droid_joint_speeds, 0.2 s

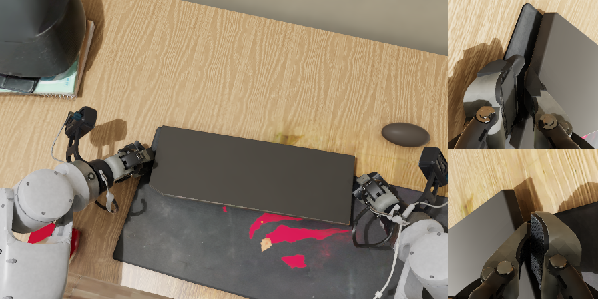R joints -84 -92 96 -101 -50 17 59, 465 -164 30, 63 40 -66, -28 -68 -67, 0. L joints 92 -86 -104 -103 38 14 -62, 417 241 29, 61 -41 -68, 35 -63 70, 0. Camera 223 44 873, 27 7 -96, 23 -97 0

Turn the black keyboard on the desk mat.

[0.44, 0.18, -0.05, 0.48, 0.12, -0.25, 0.22, 1.00, 0.48, -0.12, -0.03, -0.42, 0.00, -0.03, 0.05, 1.00]
